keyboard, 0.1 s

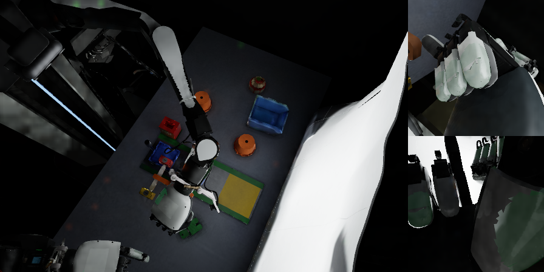R -205 677 -64, 29 90 32, -95 25 15, 95, tips 29 132 73, 30 10 82, 22 75 8, 38 73 -4, 53 71 -16. L -87 732 52, -32 95 5, -55 -14 -83, 34, tips 27 -103 79, 26 -43 82, 19 -74 16, 36 -73 4, 52 -73 -8. Camera 850, 0 93 37, 100 0 0

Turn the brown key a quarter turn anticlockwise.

L> w1 x9
